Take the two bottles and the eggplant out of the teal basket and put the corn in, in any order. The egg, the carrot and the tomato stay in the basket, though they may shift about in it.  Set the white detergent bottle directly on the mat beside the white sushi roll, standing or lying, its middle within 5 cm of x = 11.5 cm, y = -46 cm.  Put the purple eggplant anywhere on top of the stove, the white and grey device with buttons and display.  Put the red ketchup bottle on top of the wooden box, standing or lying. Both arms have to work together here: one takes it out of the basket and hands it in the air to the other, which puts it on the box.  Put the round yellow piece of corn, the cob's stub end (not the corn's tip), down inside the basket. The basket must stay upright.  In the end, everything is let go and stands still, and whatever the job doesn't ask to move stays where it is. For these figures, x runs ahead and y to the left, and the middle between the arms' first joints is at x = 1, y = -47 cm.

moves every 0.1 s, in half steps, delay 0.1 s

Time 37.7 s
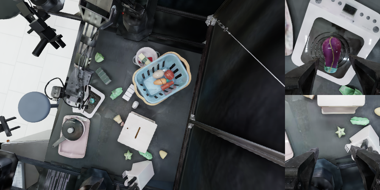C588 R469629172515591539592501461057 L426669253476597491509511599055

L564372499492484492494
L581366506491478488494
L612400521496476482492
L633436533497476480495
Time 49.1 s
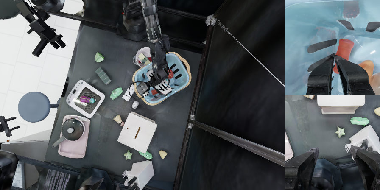C588 R469629172515591539592501461057 L522676262505590456444539573000

L502504501
L502504501
L504504501
L502504501
L502504501
L504504501
L502504501
L504504501
L504504501
L504504501
L504504501
L504504501
L504504501
L504504501
L504502501
L504502501
L504504501
L502504500
hold
L502504500
hold
L504504499502500501500
L504504499505498503500
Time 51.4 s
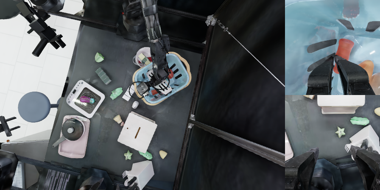C588 R469629172515591539592501461057 L523676262505590456443539573000

L501506504508498506500
L498508509510500508500
L494508512510500508500
L493508514512500507500
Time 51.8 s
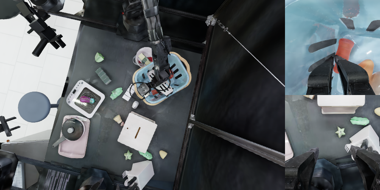C588 R469629172515591539592501461057 L523676262502591460442534574000

L492510516512500509500
L492510516512500509500
L490512519515500511500
L488512519515500511500
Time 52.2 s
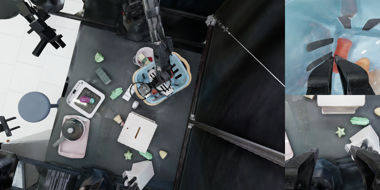C588 R469629172515591539592501461057 L522676263498593464440528575000

L488512519512500509500
L490512517512500507500
L491510514507500504500
L492510516507500503500
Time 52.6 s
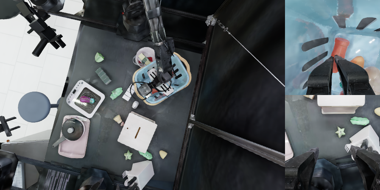C588 R469629172515591539592501461057 L521676265494595469440522577000

L491510514
L491512514
L491488506502502501500
L493462497501502498500
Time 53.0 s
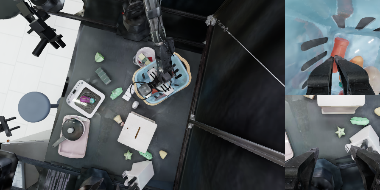C588 R469629172515591539592501461057 L521676266494595470440521577000

L493462497496502501514
L495464489490504502510
L493470487486504503516
L495472489486504503509
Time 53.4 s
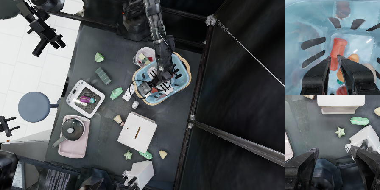C588 R469629172515591539592501461057 L520673266492595470440520578012

L497472488488504503516
L494476493490504502511
L492476494490504502514
L494476493490504502509
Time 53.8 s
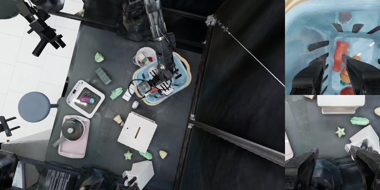C588 R469629172515591539592501461057 L519670264489593465443523579031

L495480495492502502509
L496482499492502502505
L498484499494502501505
L498488500
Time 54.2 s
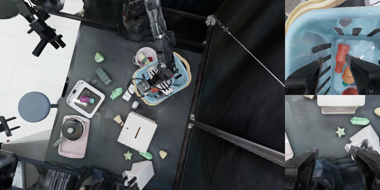C588 R469629172515591539592501461057 L518668263487592462444525579042

L499496502
L497502503500500500500
hold
hold
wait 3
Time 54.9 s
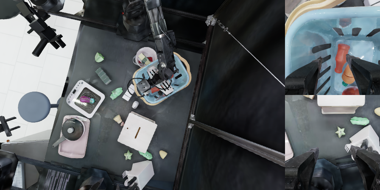C588 R469629172515591539592501461057 L518668263487591462444525579044

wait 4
L500496498
hold
hold
hold
L492520516507506503500
L483540531511512504500
L480554527511512504500
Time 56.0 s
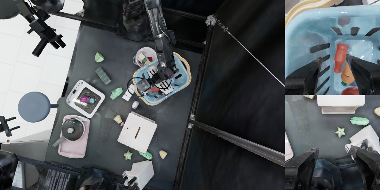C588 R469629172515591539592501461057 L517669265486592463446524580044

L482558512507508503500
L488554503
L488552501
L490544500
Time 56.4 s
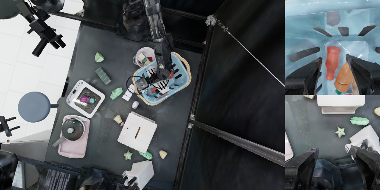C588 R469629172515591539592501461057 L515677267484593466449522583044

L492536502
L498516499500500498500
L503500493
L501498496
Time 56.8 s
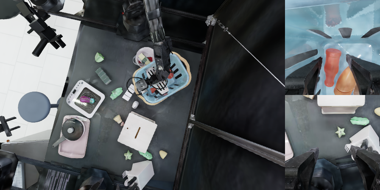C588 R469629172515591539592501461057 L515680266485593465449523583044

L501498496
L501498494
L501498494
L501498494
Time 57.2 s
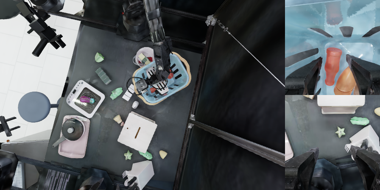C588 R469629172515591539592501461057 L515680266485593466449523583044

L501498494
L501498494
L501498494
hold
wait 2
